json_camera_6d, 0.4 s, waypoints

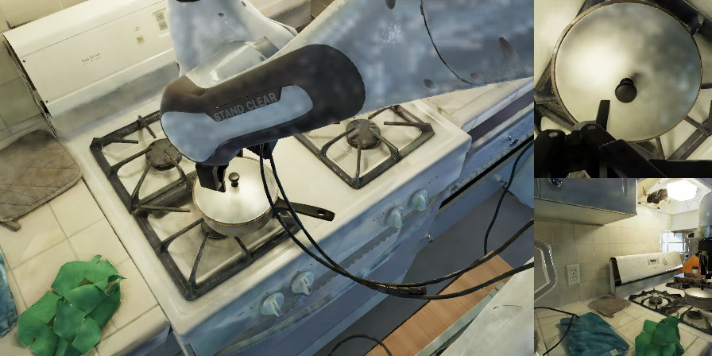R -64 -12 764, 3 57 82, -34 78 -53, 74. Camera 784, -1 -58 -81
{"arm": {"position": [-0.064, -0.012, 0.764], "rotation": [0.939, 0.268, -0.216, -0.343, 0.777, -0.528], "gripper": 0.074}}

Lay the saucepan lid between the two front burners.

{"arm": {"position": [-0.054, -0.032, 0.771], "rotation": [0.934, 0.284, -0.216, -0.356, 0.763, -0.539], "gripper": 0.075}}
